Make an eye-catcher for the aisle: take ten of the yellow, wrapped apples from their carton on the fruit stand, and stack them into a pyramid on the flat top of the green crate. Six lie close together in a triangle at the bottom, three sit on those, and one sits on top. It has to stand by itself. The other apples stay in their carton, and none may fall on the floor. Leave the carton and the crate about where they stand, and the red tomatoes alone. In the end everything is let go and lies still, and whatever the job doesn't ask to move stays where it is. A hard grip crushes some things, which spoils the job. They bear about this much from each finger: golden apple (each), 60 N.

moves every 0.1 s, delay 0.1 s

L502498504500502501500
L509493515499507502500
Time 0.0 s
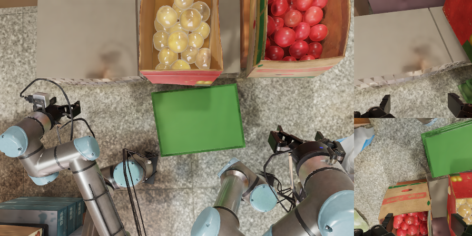C584 R560671255509589545401501517088 L377742286507587549599502483087

L520484531498515505500
L534475551496525508500
L553467570495535511500
L574461585494544513500
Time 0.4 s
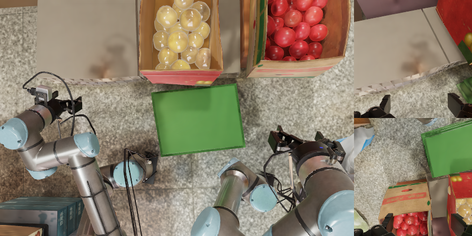C584 R560671255509589545401501517088 L382738295510588546595506469087

L596459596494551516500
L581468576496541512500
L598469576496545514500
L615471573497547515500
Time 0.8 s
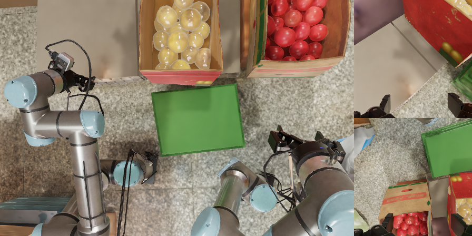C584 R560671255509589545401501517088 L402729315515591538576513436087

L595478557498538512500
L614479555498542513500
L626481549499544513500
L602486536499535511500
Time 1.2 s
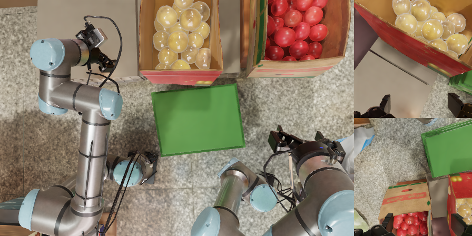C584 R560671255509589545401501517088 L428723330517594530547519414087

L611488531500536511500
L609491523500534510500
L604493517500532510500
L586495511500526508500
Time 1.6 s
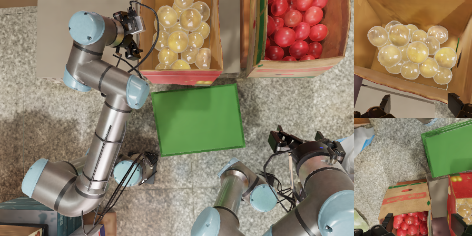C584 R560671255509589545401501517088 L454720337517595525518522404087

L560497506500518505500
L537498503500511503500
L519499501500506502500
L509499500
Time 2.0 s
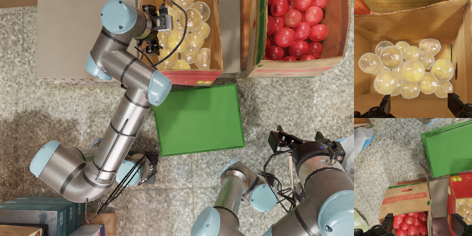C584 R560671255509589545401501517088 L468719338516596522503522403087

L504500500
L502500500
hold
hold
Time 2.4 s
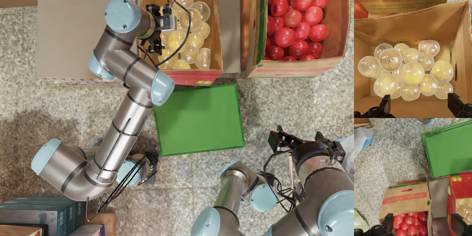C584 R560671255509589545401501517088 L469719338516596522501522402087

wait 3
L501505509499501501500
L502518530496504505500
L503538559492508509500
L501562585487511513500
L496582601483514515500
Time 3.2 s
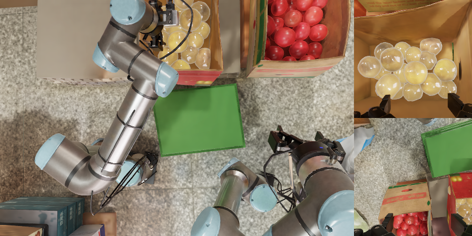C584 R560671255509589545401501517088 L470725347512598518496518402087

L495570583486512512500
L490574577486511510500
L489562560488509507500
L491545541492506505500
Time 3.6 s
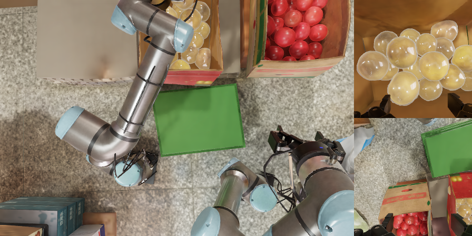C584 R560671255509589545401501517088 L469742368502600505485505401087

L493529526494504503500
L496516514497502502500
L498508507
L499504503
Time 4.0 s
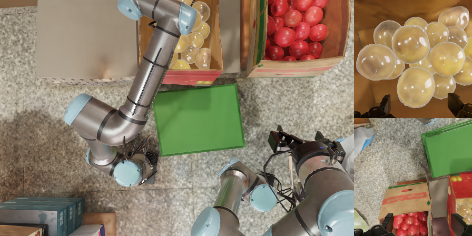C584 R560671255509589545401501517088 L468749374500600500482500402087

L499502501
hold
hold
hold
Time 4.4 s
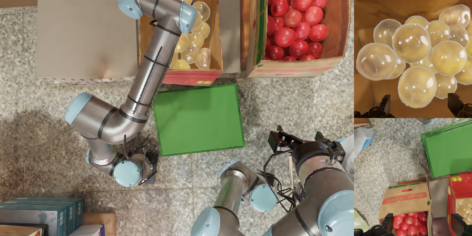C584 R560671255509589545401501517088 L467750374499600500481500402087

hold
L502504499
L503508498
L503513498
L503516498
L502519499
L501521499
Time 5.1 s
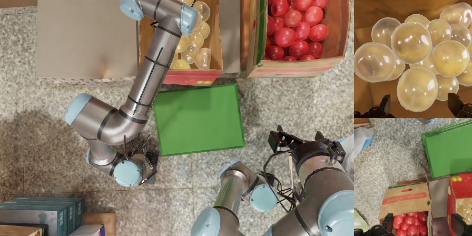C584 R560671255509589545401501517088 L468754374499600500482499402087

L501520499
L501520499
L501521499
L501521499
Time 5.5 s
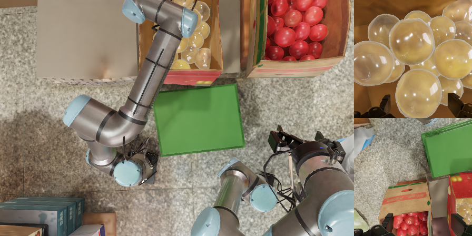C584 R560671255509589545401501517088 L468759374499600500482499402087

L501522499
L501521499
L501518499
L501516499
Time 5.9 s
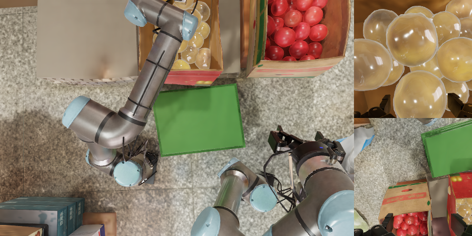C584 R560671255509589545401501517088 L468765374499600500482499402087

L501511500
L501506500
L501502500500500499460
L501500500500500499460
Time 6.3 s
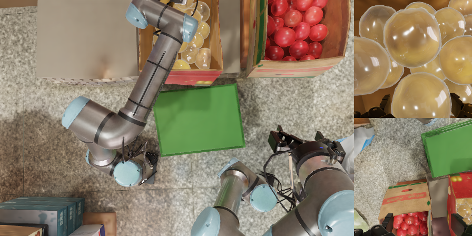C584 R560671255509589545401501517088 L468768374499600500482499402087

L501498499500500499460
hold
L500498499500500500460
L500498499500500500460
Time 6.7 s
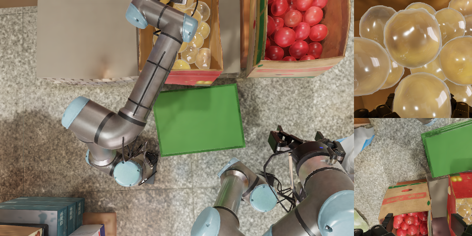C584 R560671255509589545401501517088 L468768374500600500482500402075

L500493499500500500460
L500487500500500500460
L500481500
L500477501
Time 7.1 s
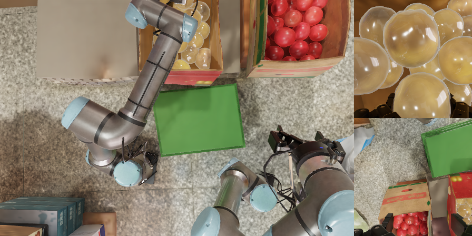C584 R560671255509589545401501517088 L468766373500600499482499402074

L500476501
L500477501
L500477501
L500477501
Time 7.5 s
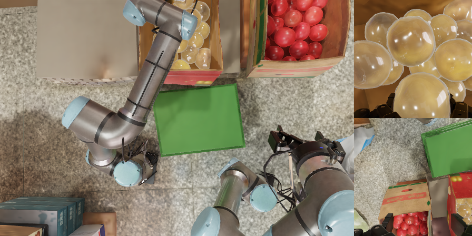C584 R560671255509589545401501517088 L468760373500600500482500402073

L500483501
L501489501
L501495502
L501498502
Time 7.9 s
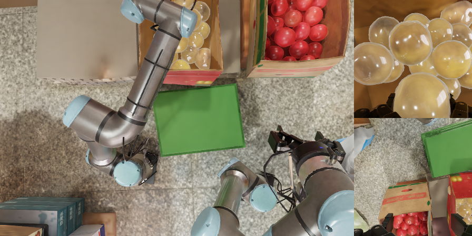C584 R560671255509589545401501517088 L468755373500600500482500402073

hold
hold
hold
hold
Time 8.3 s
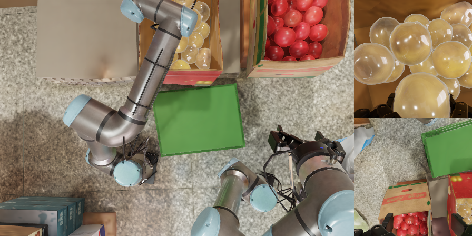C584 R560671255509589545401501517088 L468755374500600500482500402073

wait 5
L504495494501502500490
L517482480503505498490
L533462457506510496490
L550440429510516494490
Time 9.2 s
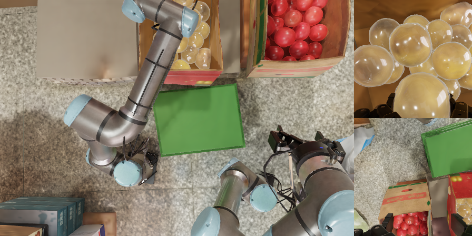C584 R560671255509589545401501517088 L470754371500600501479501402073

L562423400514522491490
L551436414511518492490
L550430395513522490490
L544429380514524489490
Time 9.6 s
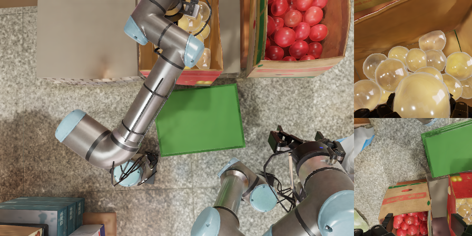C584 R560671255509589545401501517088 L484737351507599510465512407073

L533444401511520491490
L527443386512523489490
L517448381513525487490
L510460405510520489490
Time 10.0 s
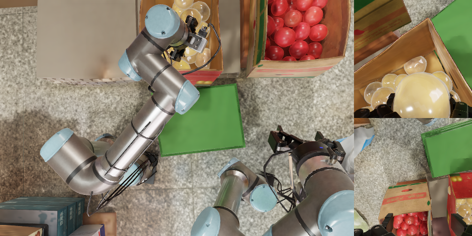C584 R560671255509589545401501517088 L492723324518597517450524417073

L503464401510521488490
L497470407509520488490
L494476414508519489490
L492482430506516491490
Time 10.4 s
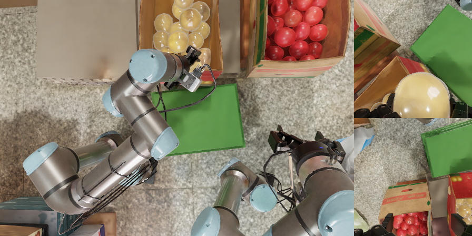C584 R560671255509589545401501517088 L493714301531593521440536429073

L493489453504511493490
L495494472503506496490
L497497485501503498490
L499498492
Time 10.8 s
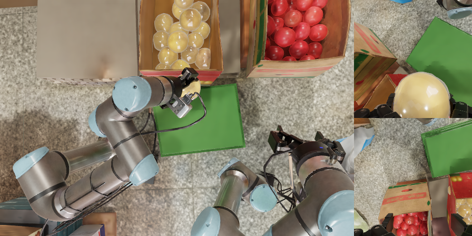C584 R560671255509589545401501517088 L492712290538590521436542436073

L499499496
L499499498
hold
hold
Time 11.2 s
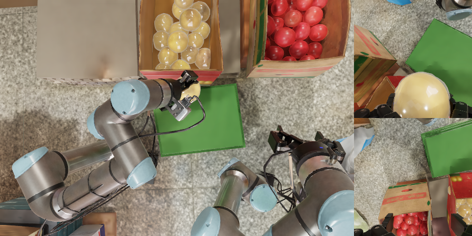C584 R560671255509589545401501517088 L492711289538590521435542436073

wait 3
L506519503500503504490
L517568505498512513490
L524631505494523526490
L522623505494521524490
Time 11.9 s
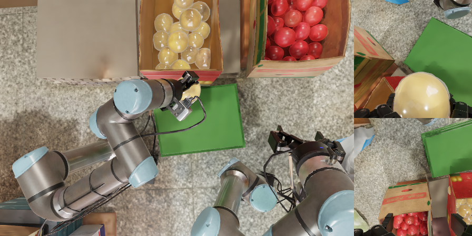C584 R560671255509589545401501517088 L493720290534592518430538439073

L516661498491528531490
L508623496493522523490
L499637490490525526490
L496601491492519519490
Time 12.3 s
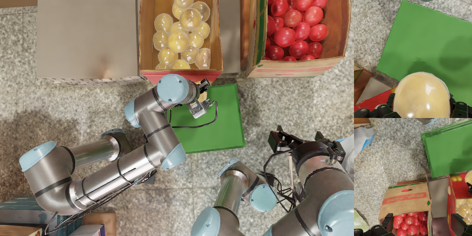C584 R560671255509589545401501517088 L497754290514599507413516454073

L492590490493517517490
L493561492495512511490
L495539494497507507490
L497522497498504504490
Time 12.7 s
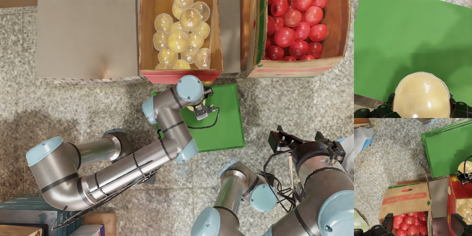C584 R560671255509589545401501517088 L496773287502600501406502465073

L499512498499502502490
L500506499
L501504500
L501502500
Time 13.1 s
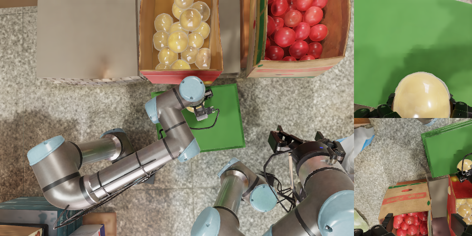C584 R560671255509589545401501517088 L495776287500600500406500467073

hold
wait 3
L500505500
L500511500
L500517500
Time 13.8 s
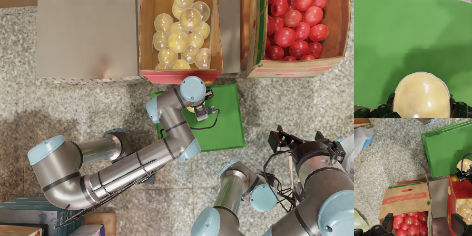C584 R560671255509589545401501517088 L496777287500600500406500467073

L500519500
L500519500
L500517500
L500513500
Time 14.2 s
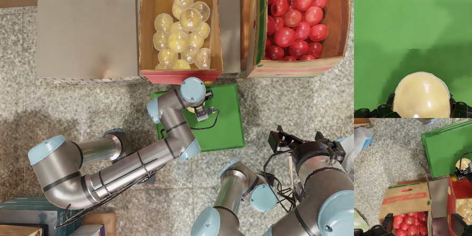C584 R560671255509589545401501517088 L496782287500600500406500467073

L500509500
L500506500500500500514
L500503500500500500514
L499502500500500500514
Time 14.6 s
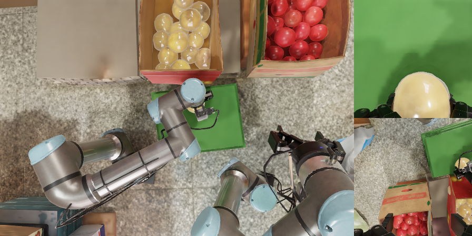C584 R560671255509589545401501517088 L496783287500600500406500467073

L499501500500500500514
L499496500500500500513
L500491500
L500485500
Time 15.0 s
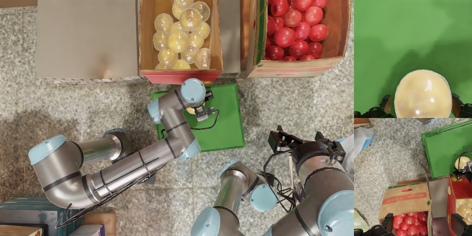C584 R560671255509589545401501517088 L495784287500600500406500467087

L500479500
L500476500
L500479500
L500478500
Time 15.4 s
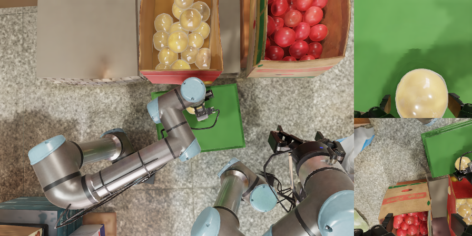C584 R560671255509589545401501517088 L496779287500600500406500467087

L500477500
L500476500
L500474500
L500479500
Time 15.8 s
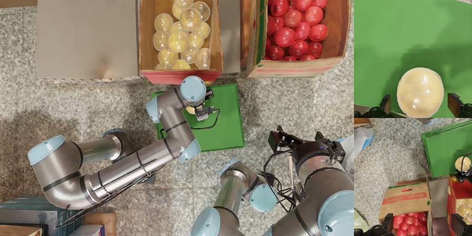C584 R560671255509589545401501517088 L496775287500600500406500467087

L500485500
L500490500
L500494500
L499496500
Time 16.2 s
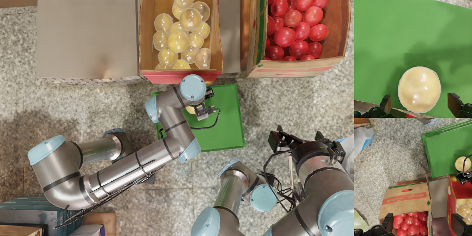C584 R560671255509589545401501517088 L496772287500600500406500467087

L499497500
L499497500
hold
hold
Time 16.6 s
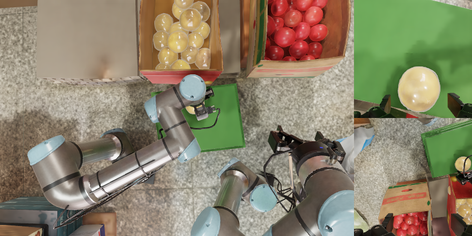C584 R560671255509589545401501517088 L495771287500600500406500467087

hold
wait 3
L501488504501502498500
L502457513504507494500
L499415522508513489500
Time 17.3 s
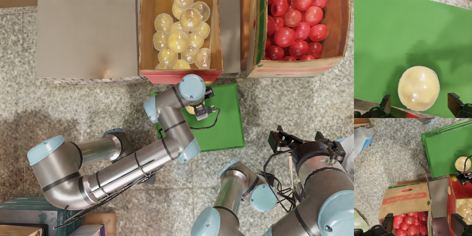C584 R560671255509589545401501517088 L496769288501600500405501468087

L492378528512519484500
L491394524510517487500
L484389521512517487500
L483408515511514490500
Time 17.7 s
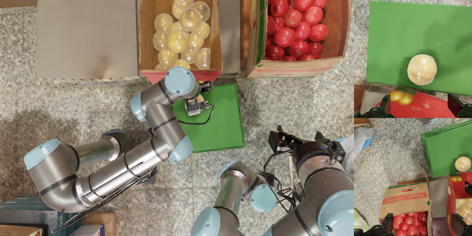C584 R560671255509589545401501517088 L494744294513599508403514482087

L486433510508510492500
L490457506505507495500
L494477503503504497500
L497489501
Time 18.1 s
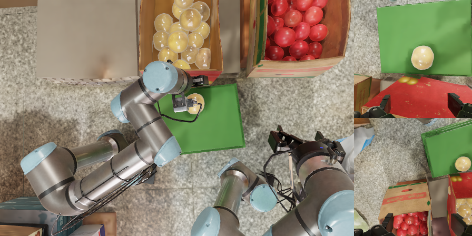C584 R560671255509589545401501517088 L491729296520597513403521491087

L499495500
L500498500
hold
hold
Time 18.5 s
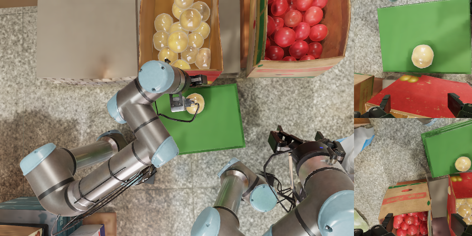C584 R560671255509589545401501517088 L491727296521597513403522492087

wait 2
L502500506500499501500
L507498521500498502500
L513496546501495504500
L519497576501493506500
L521502607501491508500
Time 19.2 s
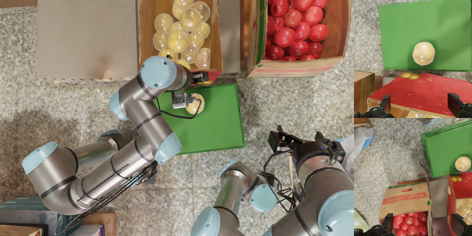C584 R560671255509589545401501517088 L493726303519597514403520490087

L519511635501489510500
L513513612501491508500
L505524627500490509500
L495536637500489509500
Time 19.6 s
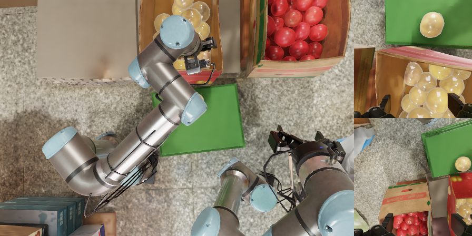C584 R560671255509589545401501517088 L498728331511598516403514482087

L493532611500492507500
L483544621499491508500
L473553623499491508500
L476545597499493507500
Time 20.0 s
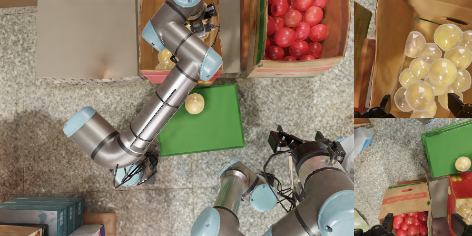C584 R560671255509589545401501517088 L496736360503599516404507475087

L469550595499493507500
L468548583498493506500
L471542568499495505500
L478531548499496504500
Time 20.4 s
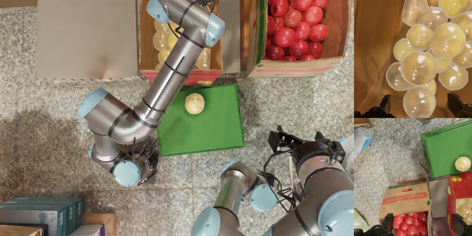C584 R560671255509589545401501517088 L489747382497599515405502469087

L486520529499498502500
L492512516
L496507508
L498504504
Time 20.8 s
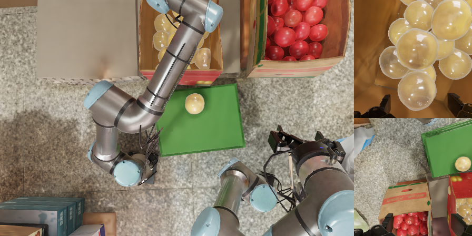C584 R560671255509589545401501517088 L486751389495599515405501467087

L499503502
L500503501
hold
hold
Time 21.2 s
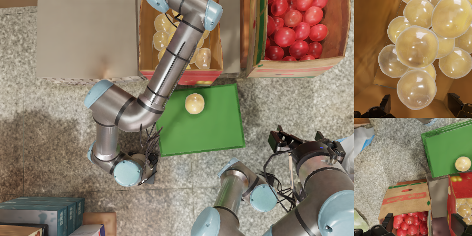C584 R560671255509589545401501517088 L486752390495599515405500467087

hold
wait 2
L500505500
L500511501
L499516502
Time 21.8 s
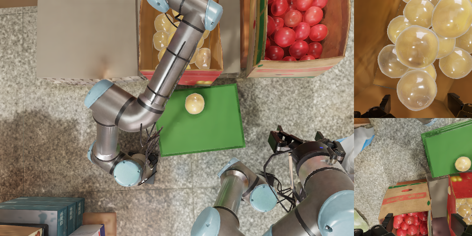C584 R560671255509589545401501517088 L486754390495599514405500467087

L499518502
L498517502
L498518503
L498519503
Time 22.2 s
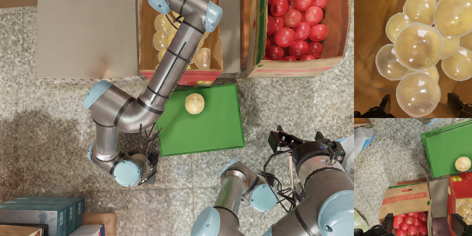C584 R560671255509589545401501517088 L486759390495599514405500467087

L498520503
L498521503
L498518503
L498516502
